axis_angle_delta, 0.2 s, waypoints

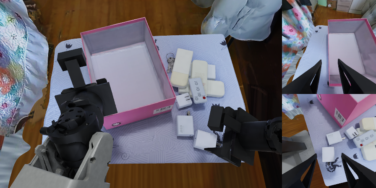R 384 -207 74, 24 46 -85, 88 -47 0, 69. L 522 68 147, 70 7 -71, 11 -99 1, 44. Base. Camera 320 -25 551, 39 -5 -92, -16 -99 -1

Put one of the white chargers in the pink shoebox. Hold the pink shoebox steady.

right position: -0.1 -0.1 -0.3; rotation: 0.05 0.02 1.00 2.0; gripper: 7.0
left rotation: -0.17 0.25 0.95 0.5; gripper: 4.5
base: 0.0 0.0 0.0
